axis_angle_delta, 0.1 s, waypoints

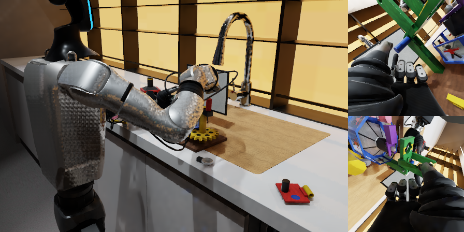R 385 -25 181, -2 94 -35, -100 -2 2, 17, tips -5 -80 140, -4 -113 142, 3 -82 91, 19 -84 92, 32 -91 85. L 425 57 133, 46 -58 67, 82 0 -57, 23, tips -3 84 137, -2 121 139, 6 89 85, 19 95 84, 32 100 78. Camera -221 -670 378, 60 73 -33, 77 -64 0

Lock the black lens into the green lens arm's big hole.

right position: 0.0 0.0 -0.1; rotation: 0.50 0.86 -0.09 1.0; gripper: 0.0; thumb: 0.0 0.1 0.0; index: 0.0 0.0 0.0
left position: 0.0 0.2 0.0; rotation: -0.96 -0.24 -0.13 0.2; gripper: 2.7; thumb: 0.0 0.0 0.0; index: 0.0 0.0 0.0; middle: 0.0 0.0 0.0; ring: 0.0 0.0 0.0
